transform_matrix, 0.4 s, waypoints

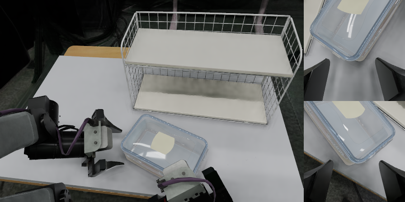R 112 -24 58, 88 33 -34, 44 -84 33, 83. L 187 150 62, 35 -84 -41, -92 -23 -32, 79. Camera -78 -2 563, 64 14 -76, 14 -99 -6
right matrix: 0.182 0.437 0.881 0.112 0.436 -0.839 0.326 -0.024 0.881 0.325 -0.343 0.058; gripper: 0.083
left matrix: -0.176 -0.920 0.351 0.187 -0.493 -0.226 -0.840 0.150 0.852 -0.321 -0.413 0.062; gripper: 0.079

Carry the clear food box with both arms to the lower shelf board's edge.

right matrix: 0.186 0.438 0.879 0.112 0.441 -0.837 0.323 -0.023 0.878 0.328 -0.349 0.058; gripper: 0.082
left matrix: -0.160 -0.924 0.346 0.185 -0.492 -0.229 -0.840 0.150 0.856 -0.305 -0.418 0.061; gripper: 0.078
